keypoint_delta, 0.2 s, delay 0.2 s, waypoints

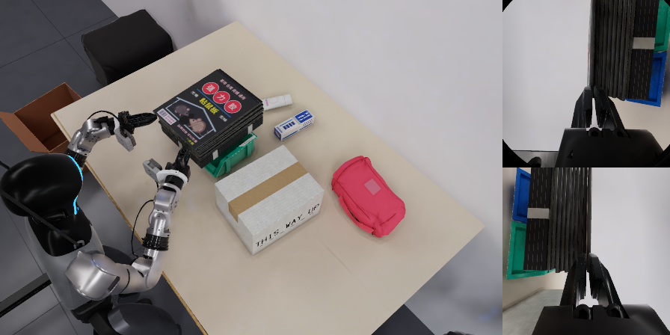R -174 971 698, 21 2 98, 0 -100 2, 3. L -279 969 809, 96 1 29, 0 100 -1, 4. Camera 1151, 0 84 55, 100 0 0

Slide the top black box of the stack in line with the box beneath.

R506498509496493502496502501 L509499504496496513496505512
